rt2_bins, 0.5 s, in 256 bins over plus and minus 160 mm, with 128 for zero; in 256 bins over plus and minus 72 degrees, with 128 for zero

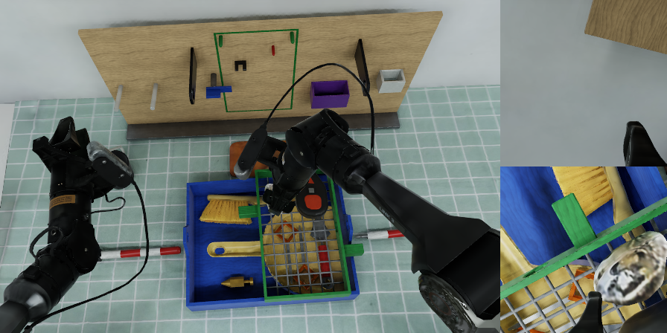R 329 -41 132, 8 15 -98, 90 -43 1, 67. L 381 302 267, 98 19 -8, -3 -26 -97, 28. Camera 12 -9 858, 45 3 -89, 0 -100 -4

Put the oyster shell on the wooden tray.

0 128 127 129 128 128 128 86 128 128 128 128 128 128 183
